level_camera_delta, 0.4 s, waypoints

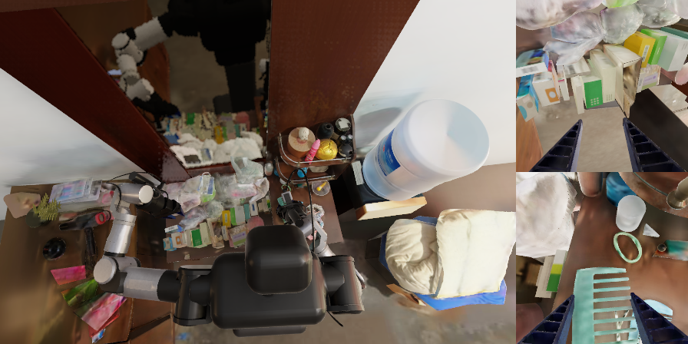R 126 1267 262, -20 79 59, 94 -1 33, 60. L -365 1153 179, 31 95 -10, 93 -28 23, 46. Camera 1331, -1 95 32, 100 1 0

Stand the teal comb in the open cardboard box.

R491480479448517488480 L556468502501497490499
